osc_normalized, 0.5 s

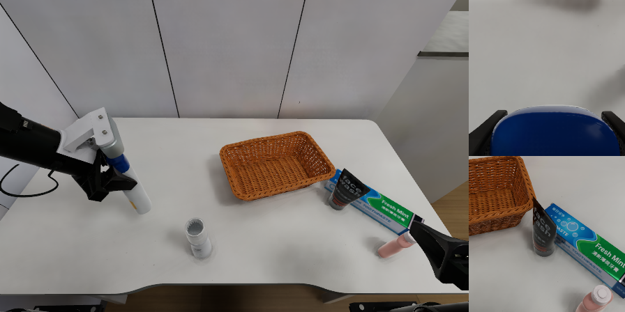R 105 -317 269, 83 2 -55, 2 -100 -1, 100. L 251 206 208, 27 -44 -86, -84 -54 2, 55. Camera 0 -4 552, 65 -2 -76, -1 -100 1

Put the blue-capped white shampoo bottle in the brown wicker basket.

[0.000, 0.000, 0.000, 0.000, 0.000, 0.000, -1.00, 0.003, -0.009, 0.001, -0.003, 0.001, 0.004, 0.71]
